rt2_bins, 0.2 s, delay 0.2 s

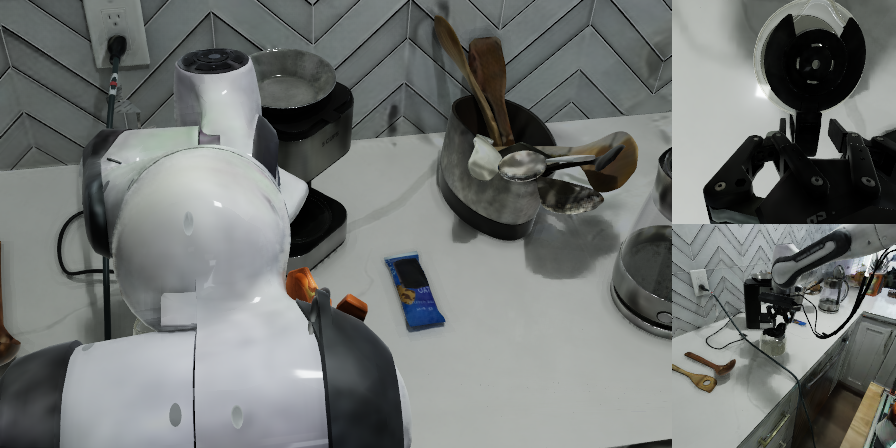R 576 -10 91, 0 0 -100, 96 27 1, 54. Camera -152 -35 879, 73 -10 -68, -12 -99 1

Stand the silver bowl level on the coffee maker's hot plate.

0 130 126 156 131 123 132 89
